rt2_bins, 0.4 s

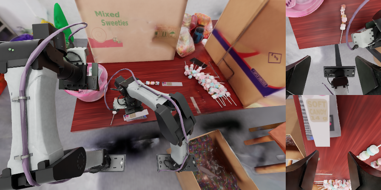R 299 13 77, 4 -2 -100, 96 29 3, 55. L 274 230 314, 47 -1 -88, -2 -100 0, 87. Camera 0 0 700, 52 -2 -85, -1 -100 1

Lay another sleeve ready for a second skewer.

0 116 140 116 128 130 131 94 128 128 128 128 128 128 0
